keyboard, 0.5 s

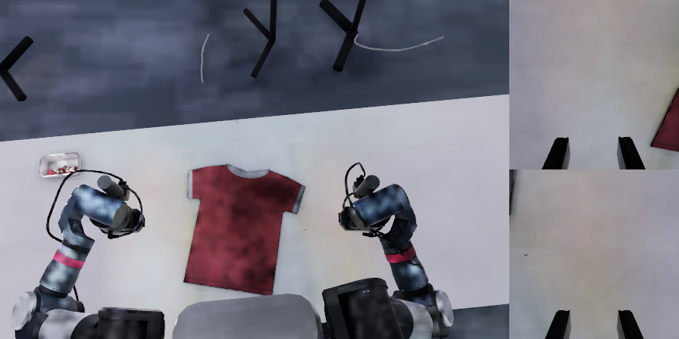R 277 1149 289, 0 100 7, 100 0 -2, 37. L -395 1151 283, -1 100 4, 100 1 6, 37. Camera 1305, -2 93 37, 100 2 0

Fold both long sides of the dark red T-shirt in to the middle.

R> a102 f54 w21 k3 e7 x11 L> d79 f54 w82 k2 e10 x10
